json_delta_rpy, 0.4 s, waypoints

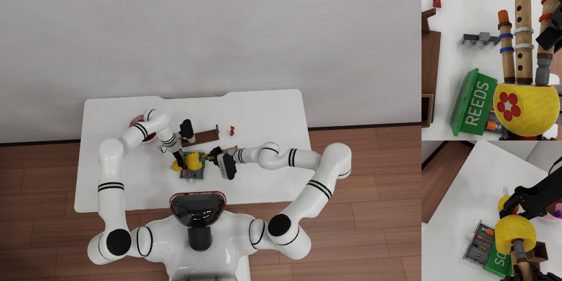R 309 -49 196, 21 59 -78, 88 23 41, 16. L 299 74 146, -32 -21 -93, -93 -14 35, 30. Camera 42 -31 1300, 30 -2 -95, -6 -100 0

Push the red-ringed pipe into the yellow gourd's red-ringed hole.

{"right": {"position": {"x": -1.5, "y": 8.1, "z": -2.0}, "rotation": {"roll": 0.5, "pitch": 0.0, "yaw": -0.2}, "grip": 0.00}, "left": {"grip": 0.00}}
